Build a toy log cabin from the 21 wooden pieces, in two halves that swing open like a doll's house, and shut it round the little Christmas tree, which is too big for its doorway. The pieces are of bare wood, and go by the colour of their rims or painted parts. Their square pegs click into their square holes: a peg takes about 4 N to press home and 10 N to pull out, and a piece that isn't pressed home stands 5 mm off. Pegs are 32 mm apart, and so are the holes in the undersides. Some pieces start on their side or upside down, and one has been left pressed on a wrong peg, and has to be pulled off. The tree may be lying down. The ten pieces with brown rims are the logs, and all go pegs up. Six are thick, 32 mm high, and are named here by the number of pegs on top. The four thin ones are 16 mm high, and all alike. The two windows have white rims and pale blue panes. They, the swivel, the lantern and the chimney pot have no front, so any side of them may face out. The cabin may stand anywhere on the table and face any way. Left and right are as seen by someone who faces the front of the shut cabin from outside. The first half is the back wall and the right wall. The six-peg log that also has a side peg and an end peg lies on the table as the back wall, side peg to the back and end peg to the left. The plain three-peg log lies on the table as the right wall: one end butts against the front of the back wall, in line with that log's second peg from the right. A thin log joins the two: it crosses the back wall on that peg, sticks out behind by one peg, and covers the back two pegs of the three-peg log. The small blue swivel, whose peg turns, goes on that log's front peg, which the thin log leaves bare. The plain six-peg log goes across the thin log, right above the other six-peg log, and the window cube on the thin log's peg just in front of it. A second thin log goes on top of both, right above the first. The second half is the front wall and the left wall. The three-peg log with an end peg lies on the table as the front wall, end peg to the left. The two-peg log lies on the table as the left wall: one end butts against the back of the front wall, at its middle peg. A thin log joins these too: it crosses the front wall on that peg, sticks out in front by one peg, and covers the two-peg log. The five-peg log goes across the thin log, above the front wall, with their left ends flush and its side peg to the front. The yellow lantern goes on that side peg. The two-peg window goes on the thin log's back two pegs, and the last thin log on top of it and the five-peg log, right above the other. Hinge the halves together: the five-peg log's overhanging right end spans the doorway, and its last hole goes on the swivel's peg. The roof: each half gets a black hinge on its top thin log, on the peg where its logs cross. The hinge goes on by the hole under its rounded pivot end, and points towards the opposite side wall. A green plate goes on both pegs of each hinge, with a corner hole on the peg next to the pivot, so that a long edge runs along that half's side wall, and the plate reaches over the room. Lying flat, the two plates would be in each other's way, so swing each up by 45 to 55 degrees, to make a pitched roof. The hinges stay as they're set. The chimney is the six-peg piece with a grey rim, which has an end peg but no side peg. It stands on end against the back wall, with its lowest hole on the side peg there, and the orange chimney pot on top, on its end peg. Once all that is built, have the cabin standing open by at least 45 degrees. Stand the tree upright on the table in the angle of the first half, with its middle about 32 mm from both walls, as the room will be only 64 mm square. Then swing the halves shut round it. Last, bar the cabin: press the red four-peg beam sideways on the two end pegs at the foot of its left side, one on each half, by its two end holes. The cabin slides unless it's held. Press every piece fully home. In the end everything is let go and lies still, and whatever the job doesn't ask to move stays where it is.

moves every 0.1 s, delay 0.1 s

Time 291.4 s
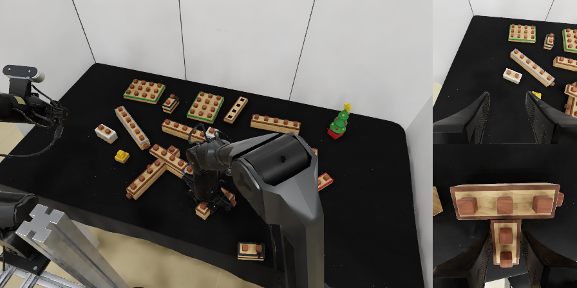C551 R494683346499600501580501441032 L401632382509574566599502485048

hold
hold
hold
R500499500500500500516
R500499500500500500516
R500499500500500500509
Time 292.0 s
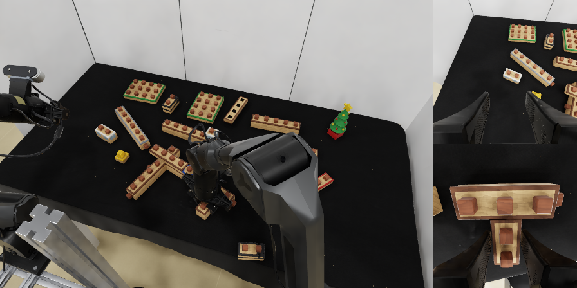C551 R494683346499600501580501441046 L401632382509574566599502485048

hold
hold
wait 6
R499491501
R499482502
R501467503
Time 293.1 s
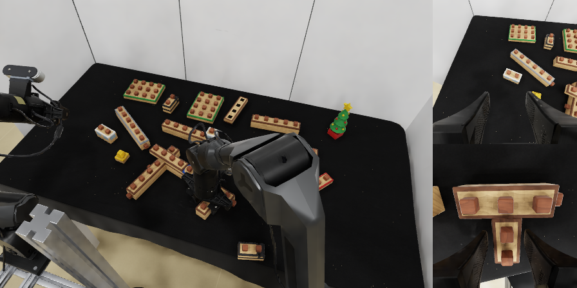C551 R494681346499600502580502441047 L401632382509574566599502485048

R504456504500498500500
R514461511499494499500
R525471518499490499500
R529482519499488499500
R532490520499487499500
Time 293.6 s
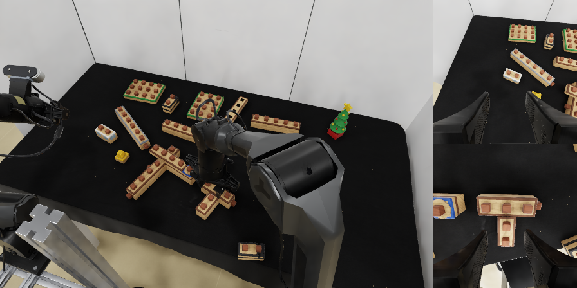C551 R501667353499600502586502448047 L401632382509574566599502485048

R533495521499486499500
R533498521499486499500
R535501519498485499500
R537504518498485499500
R536505516498486499500
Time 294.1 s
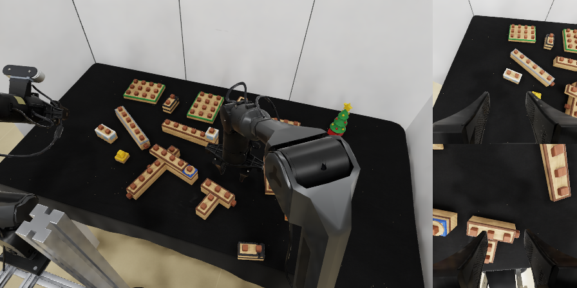C551 R514665361499600503593502464047 L401632382509574566599502485048

R537505515498486499500
R538505514498485499500
R537505513498486499500
R535507510498487500500
R531509507498489500500
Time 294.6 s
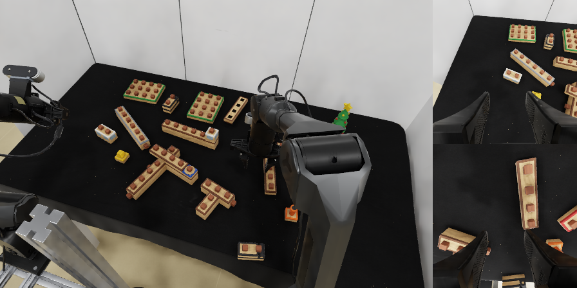C551 R531666367500600502599501483047 L401632382509574566599502485048

R526510506498490500500
R521510505498492500500
R515508505499494500500
R508510504499496501500
R503512503
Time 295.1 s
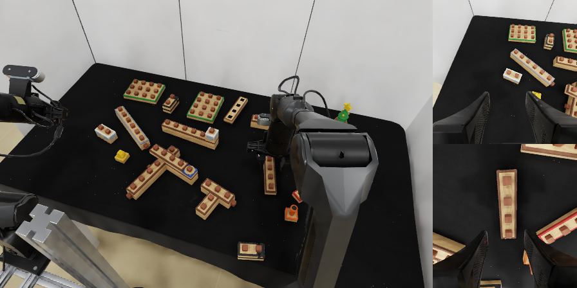C551 R538669368500600500600500492047 L401632382509574566599502485048

R501513502
R500513503
R500513502
R500514500
R500514499
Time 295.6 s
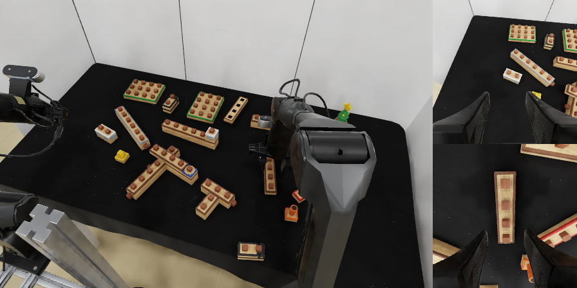C551 R538672368500600501600500493047 L401632382509574566599502485048

R500511499
R499509499
R499507499
R499507499
R499507498
R499507498
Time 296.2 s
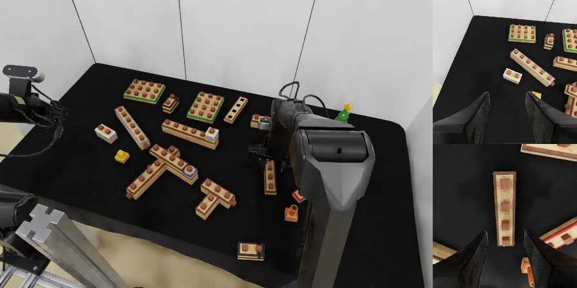C551 R538673368500600500600500493047 L401632382509574566599502485048

R500505499
R499503499
hold
hold
hold
